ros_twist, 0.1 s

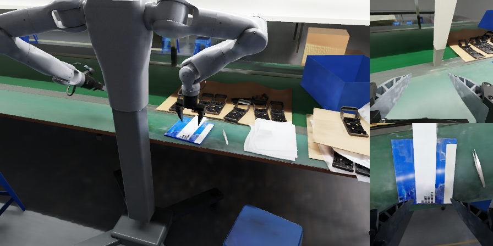R 145 -223 82, 1 0 -100, -16 -99 0, 82. L 248 304 146, 78 -21 -59, -26 -97 0, 83. Camera -923 -519 723, 83 25 -50, 29 -96 0

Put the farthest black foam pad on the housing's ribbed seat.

right_twist: {linear: {x: -0.005, y: 0.005, z: -0.024}, angular: {x: -0.01, y: -0.01, z: -0.02}}
right_gripper: {position: 0.042}
left_twist: {linear: {x: 0.000, y: 0.000, z: 0.000}, angular: {x: 0.00, y: 0.00, z: 0.00}}
left_gripper: {position: 0.083}
